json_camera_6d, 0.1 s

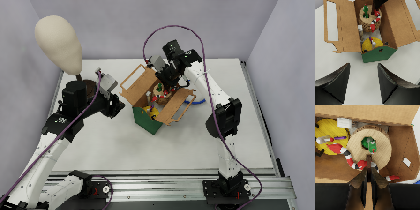R 41 -86 950, -42 24 87, 47 -76 44, 7. L -151 -16 788, 64 -36 68, 72 60 -36, 49. Camera 952, 1 -53 -85
{"right": {"position": [0.041, -0.086, 0.950], "rotation": [-0.775, -0.598, -0.205, 0.473, -0.763, 0.441], "gripper": 0.007}, "left": {"position": [-0.151, -0.016, 0.788], "rotation": [0.277, -0.712, -0.645, 0.715, 0.601, -0.357], "gripper": 0.049}}

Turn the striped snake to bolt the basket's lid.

{"right": {"position": [0.039, -0.079, 0.954], "rotation": [-0.781, -0.585, -0.220, 0.450, -0.770, 0.452], "gripper": 0.000}, "left": {"position": [-0.151, -0.016, 0.788], "rotation": [0.277, -0.713, -0.644, 0.715, 0.601, -0.357], "gripper": 0.050}}
